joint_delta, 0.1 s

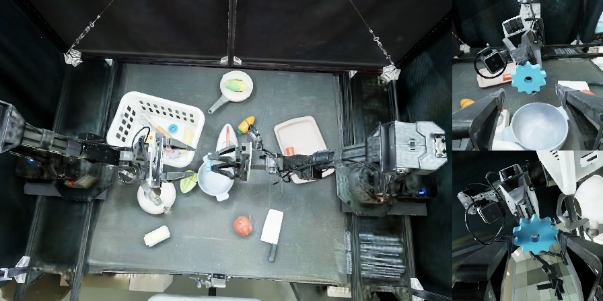R joints -4 13 45 -3 -57 110, 12 34 175, 1 100 -3, -32 -2 -95, 50. L joints 2 -7 69 1 -61 -1, 11 90 184, 1 -100 -1, -100 -1 1, 60. Camera -164 -11 962, 26 1 -97, 5 -100 0

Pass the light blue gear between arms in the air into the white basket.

R507500491505498495490 L495513493498496505501
